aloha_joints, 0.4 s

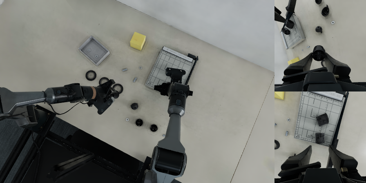R joints 13 103 -72 3 50 -6, 379 -209 107, 20 6 -98, 27 -96 0, 51. L joints -48 89 -45 1 19 71, 243 33 111, 35 -37 -86, -79 38 -49, 35. Camera 130 -156 1101, 17 8 -98, 43 -90 0
[-0.843, 1.556, -0.789, 0.013, 0.336, 1.231, 0.36, 0.224, 1.804, -1.255, 0.056, 0.870, -0.097, 0.51]

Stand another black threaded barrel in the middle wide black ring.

[-0.803, 1.666, -0.882, 0.034, 0.490, 1.420, 0.24, 0.227, 1.806, -1.260, 0.049, 0.863, -0.084, 0.52]
